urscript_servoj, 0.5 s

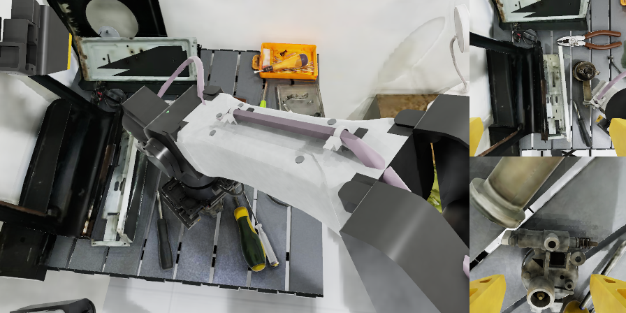R joints 55 117 84 -53 1 6, 228 92 37, 6 5 -100, 75 -66 1, 59. L joints 12 77 98 -85 7 11, 273 270 310, 46 -2 -89, -1 -100 2, 94. Camera 48 3 555, 45 9 -89, 10 -99 -5
servoj([0.9595, 2.0375, 1.4678, -0.9327, 0.0249, 0.1057]) # right
rq_move(95) # right
servoj([0.2148, 1.3424, 1.7163, -1.4790, 0.1194, 0.1942]) # left
rq_move(0) # left

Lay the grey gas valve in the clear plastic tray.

servoj([0.9594, 2.0576, 1.4342, -0.8800, 0.0258, 0.1057]) # right
rq_move(97) # right
